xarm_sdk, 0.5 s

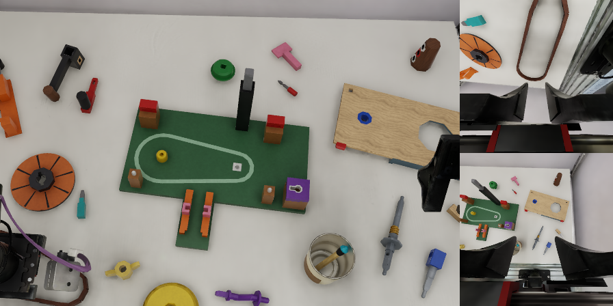R 238 -307 306, 83 0 -56, 0 -100 0, 91. L 161 358 93, 14 3 -99, -99 5 -14, 41. Camera -12 22 863, 44 -4 -90, -1 -100 4
right.set_servo_cartesian([238.3, -306.8, 306.4, -179.7, -55.8, -0.1])
right.set_gripper_position(850)
left.set_servo_cartesian([161.5, 358.0, 92.9, -172.0, 2.3, -92.6])
left.set_gripper_position(382)

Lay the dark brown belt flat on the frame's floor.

right.set_servo_cartesian([238.3, -306.8, 305.9, -179.7, -55.7, -0.1])
left.set_servo_cartesian([132.4, 355.3, 66.5, -179.8, 0.7, -99.4])
left.set_gripper_position(374)
